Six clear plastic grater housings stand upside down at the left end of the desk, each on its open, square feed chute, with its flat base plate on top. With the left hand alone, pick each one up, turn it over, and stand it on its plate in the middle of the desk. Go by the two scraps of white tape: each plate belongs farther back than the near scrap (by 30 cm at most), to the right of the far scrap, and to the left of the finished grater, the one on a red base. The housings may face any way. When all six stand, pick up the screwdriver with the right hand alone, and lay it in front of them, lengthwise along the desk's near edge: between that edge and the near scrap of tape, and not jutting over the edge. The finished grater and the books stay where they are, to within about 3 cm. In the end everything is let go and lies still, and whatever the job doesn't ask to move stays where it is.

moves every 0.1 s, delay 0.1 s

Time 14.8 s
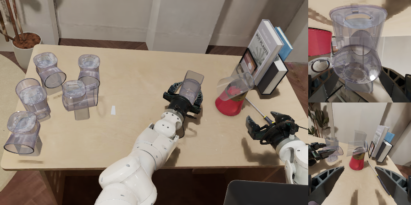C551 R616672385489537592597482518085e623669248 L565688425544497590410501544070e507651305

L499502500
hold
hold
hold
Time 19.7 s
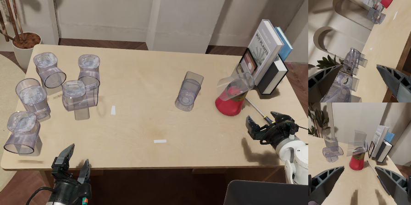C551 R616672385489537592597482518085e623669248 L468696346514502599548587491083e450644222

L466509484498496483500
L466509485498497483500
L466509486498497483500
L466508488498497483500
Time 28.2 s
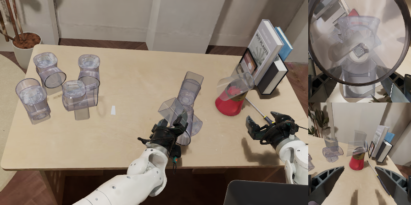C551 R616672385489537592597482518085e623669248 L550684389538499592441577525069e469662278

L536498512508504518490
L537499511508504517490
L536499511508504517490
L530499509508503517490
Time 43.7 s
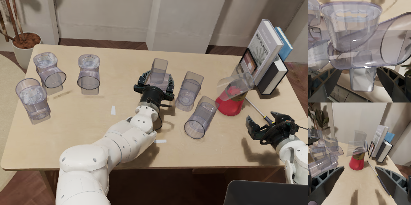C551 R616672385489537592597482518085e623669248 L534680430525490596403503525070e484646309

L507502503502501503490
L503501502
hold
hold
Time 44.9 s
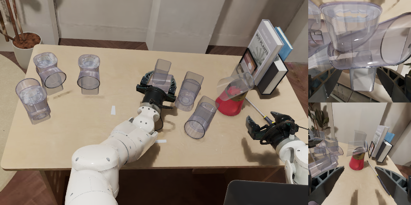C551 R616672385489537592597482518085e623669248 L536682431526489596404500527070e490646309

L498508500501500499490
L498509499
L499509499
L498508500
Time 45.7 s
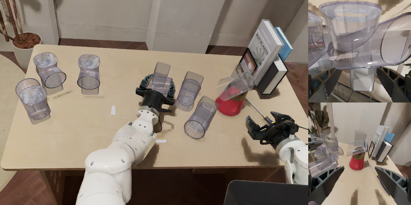C551 R616672385489537592597482518085e623669248 L536686431526488596404500527070e496648309

hold
hold
hold
hold
hold
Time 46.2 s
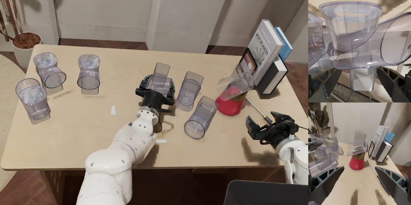C551 R616672385489537592597482518085e623669248 L536686431526488596404501527070e497648309

hold
L500500500501500500515
L500500500501500500515
L500500500500499500513
hold
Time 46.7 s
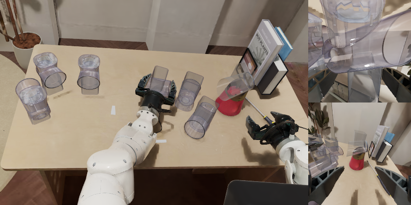C551 R616672385489537592597482518085e623669248 L535686431525487596403501526083e498648309

hold
hold
hold
L498496488
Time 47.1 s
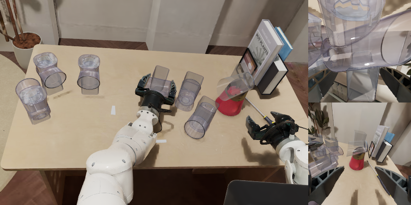C551 R616672385489537592597482518085e623669248 L536686431526488596403501526083e493648308

L495491476
L493481467
L495471465
L490476471498501492500
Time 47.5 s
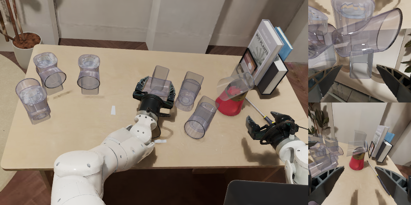C551 R616672385489537592597482518085e623669248 L532679420525488596403500525083e477647305

L485486477496499485500
L481494480495497483500
L480496481495497482500
L478497482495497482500
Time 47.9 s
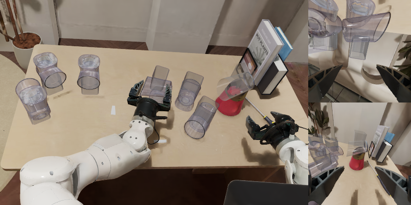C551 R616672385489537592597482518085e623669248 L526675412520490597405524522083e464646299

L478498482495496483500
L478499483496496483500
L478500483497497482500e487508476
L476501483497496482500e488510474
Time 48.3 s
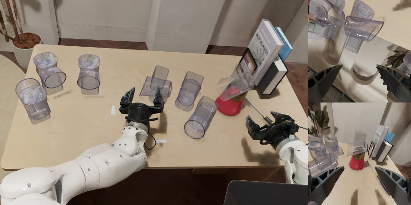C551 R616672385489537592597482518085e623669248 L517675405514492599413547516083e457647291

L474502483496495482500
L476502484497496482500
L476502484498496482500
L476504484498495482500e494509473
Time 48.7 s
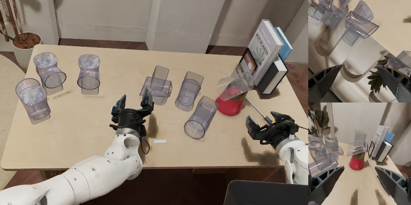C551 R616672385489537592597482518085e623669248 L507676399506495600428569508083e453649282

L476504485498495482500e496511471
L475505485498495482500
L475504485498496482500
L475504486499495482500
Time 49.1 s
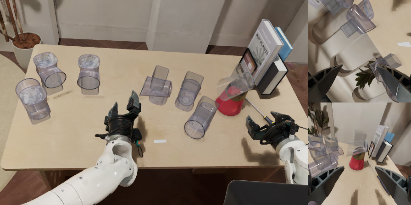C551 R616672385489537592597482518085e623669248 L498678393499498600448586501083e451653272

L475505486499495483500e502510471
L476506486500495482500e505511470
L474507485500494481500
L475506486500495482500
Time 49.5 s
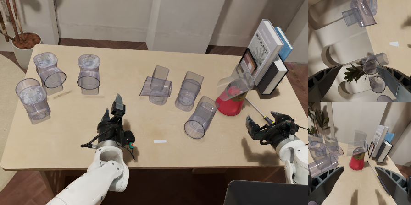C551 R616672385489537592597482518085e623669248 L488681388491500600472596497083e451655262

L476505487500495482500
L476506488501494482500e508508476
L476506488501494482500e510508477
L474508487501494482500
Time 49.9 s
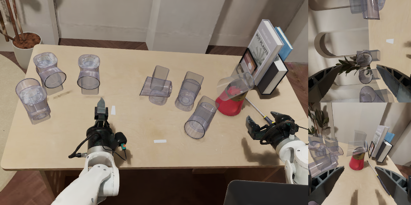C551 R616672385489537592597482518085e623669248 L478683383484504599498600496083e453657254

L474506488502494482500
L475507489503494482500
L476507489503494482500
L474509490503493482500
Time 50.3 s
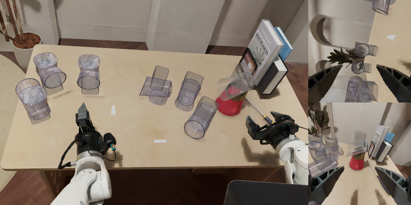C551 R616672385489537592597482518085e623669248 L468686379478506597525597500083e456659246

L474508490503493483500
L474509491503494483500
L474509491504494483500
L473509492504493483500
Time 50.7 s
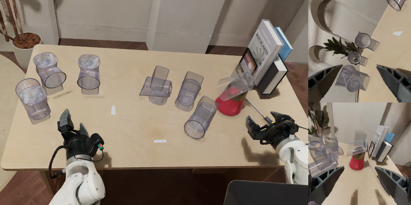C551 R616672385489537592597482518085e623669248 L458690376471508595548588507083e460661242

L473510493504493483500
L473510495505492483500
L473511495505492483500
L474510498506493483500
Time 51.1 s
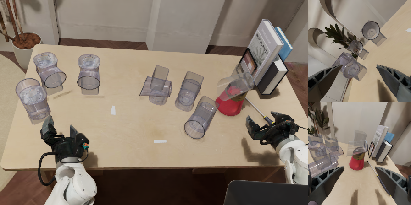C551 R616672385489537592597482518085e623669248 L448695374464512592567572517083e464664240

L474510500506493483500
L480508502506492483500
L484506504507492483500
L489504505508493484500
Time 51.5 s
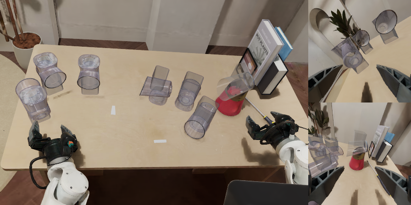C551 R616672385489537592597482518085e623669248 L440699374457514589580552530083e469666241

L490503505507492484500
L492503506507492483500
L493502507508492484500
L496500504506496491500
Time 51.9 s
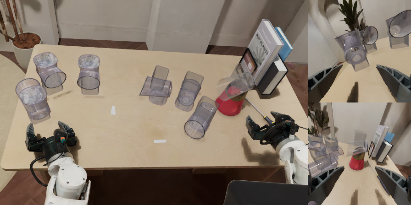C551 R616672385489537592597482518085e623669248 L437701376451517586586529543083e475669245

L497500504505496492500
L495502505506494489500
L497500506506495490500
L497500506506495490500
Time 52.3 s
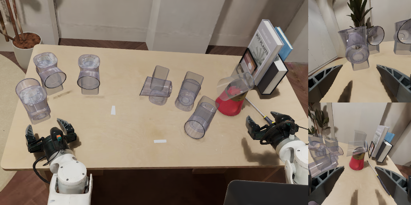C551 R616672385489537592597482518085e623669248 L436702378448518583585514550083e480671248

L496501507507494489500
L497500507506495490500
L498499504503497495500
L499498501
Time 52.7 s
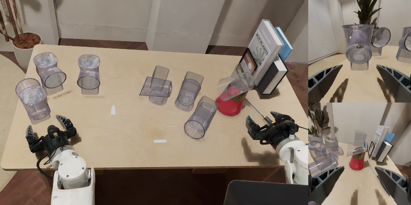C551 R616672385489537592597482518085e623669248 L435703380445520581583501556083e483672251

hold
L499498501
L499498501
L499498501
L499498500
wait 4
L492501511
L484502522
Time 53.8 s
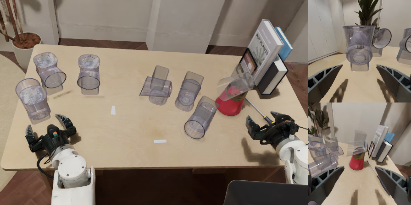C551 R616672385489537592597482518085e623669248 L434703381445520581583500556083e483672254

L479501528
L479502528
L482502523
L485501518
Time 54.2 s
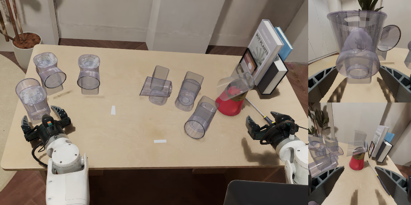C551 R616672385489537592597482518085e623669248 L427704391445519581583500556083e481671264

L492501510500500500460
L497500504500500500460
L500501501500500500460
L500501500500500500460
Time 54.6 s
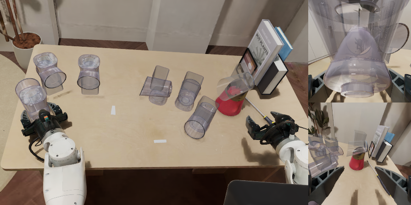C551 R616672385489537592597482518085e623669248 L425704394445519581583500556068e479670268

L500501500500500500460
L501501500500500500460
L501494493497502504490
L500487486495505508490
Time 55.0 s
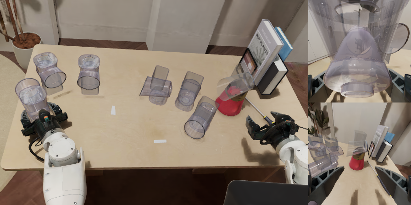C551 R616672385489537592597482518085e623669248 L425704393445520581583502555068e478670265

L499479478494506511490
L499475475494506512490
L500483484497503507490
L499493494
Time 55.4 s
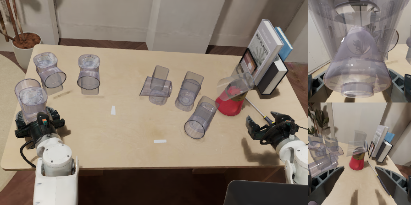C551 R616672385489537592597482518085e623669248 L424696385449518584586518549068e474670257

L500498499
L500498500
L499498500
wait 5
L500500500490504517490
L500500500479507533490
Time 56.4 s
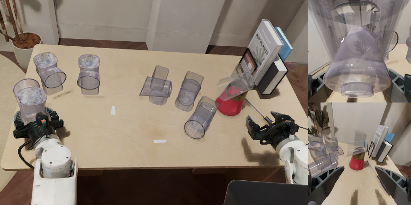C551 R616672385489537592597482518085e623669248 L424695385448517584584528546068e471668255

L501502500474509538490
L502502500474509539490
L515500503482509530490
L530499506489509519490
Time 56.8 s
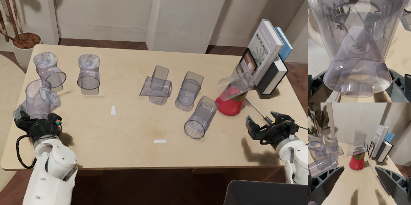C551 R616672385489537592597482518085e623669248 L425695385449517584559578520068e462664255

L537496508492510515490
L536495508493510515490
L536496507493509516490
L536496507494509516490
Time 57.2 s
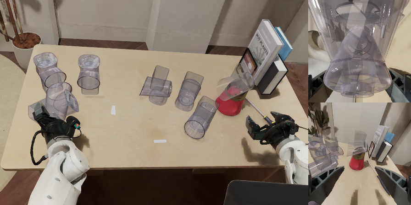C551 R616672385489537592597482518085e623669248 L440693388456515589541591505068e458661256

L536496508494509516490
L536496507494509516490
L537495507495509516490
L536495507495509516490
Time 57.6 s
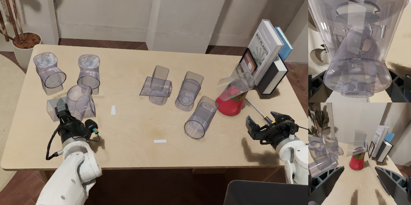C551 R616672385489537592597482518085e623669248 L454691390464512593518598495068e456659259

L535496507495509517490
L535495507496509517490
L535496507496508517490
L535496507497508517490
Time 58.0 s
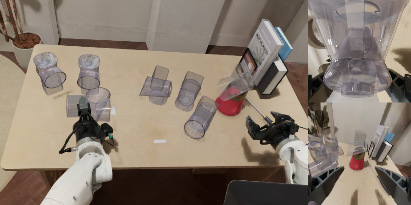C551 R616672385489537592597482518085e623669248 L468690392472509596492599488068e454658263

L536496506497508517490e502499512
L535496506497507517490e503500512
L535496506498507516490
L536496507499508516490
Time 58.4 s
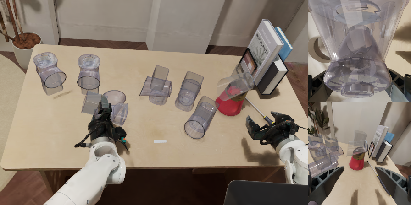C551 R616672385489537592597482518085e623669248 L482688394481506598467594488068e454656269

L535497506499507517490
L533497506498507518490
L535496506499507517490e509504510
L534496507500507517490e512507507
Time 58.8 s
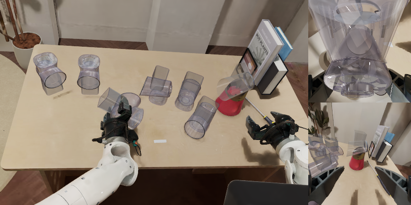C551 R616672385489537592597482518085e623669248 L497685396491502600443582493068e456655276

L533499506499505516490
L533498506500506517490
L536497506501507517490
L534499506501506517490e514505510
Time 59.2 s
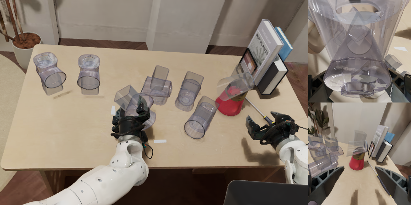C551 R616672385489537592597482518085e623669248 L510684398499500600424565499068e460657280

L534498506501506517490e515506508
L532499505501505517490
L526500504502505517490
L522500504503506517490
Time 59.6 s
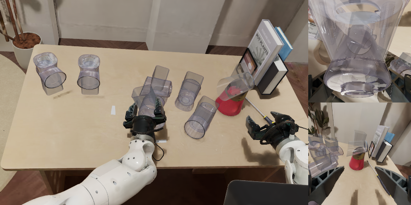C551 R616672385489537592597482518085e623669248 L524683399508497600411545508068e464657284

L515501503503505517490
L512501503503505517490
L512502502503505517490
L510501502504505517490
